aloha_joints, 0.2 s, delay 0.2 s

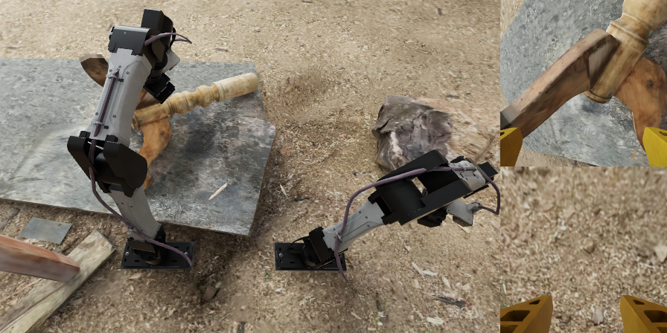R joints -68 111 79 -50 7 48, 126 -593 54, -6 -16 -99, -90 44 -1, 45. L joints -9 107 123 -82 -31 29, 412 250 308, 43 45 -78, -37 -70 -61, 84. Camera -157 -47 838, 49 0 -87, 1 -100 0
[-0.164, 1.860, 2.140, -1.427, -0.533, 0.506, 0.89, -1.188, 1.940, 1.371, -0.879, 0.130, 0.839, 0.48]

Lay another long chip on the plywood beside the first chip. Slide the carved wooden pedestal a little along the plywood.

[-0.242, 2.029, 2.039, -1.180, -0.493, 0.776, 0.91, -1.182, 2.408, 2.032, -1.045, 0.284, 1.070, 0.49]
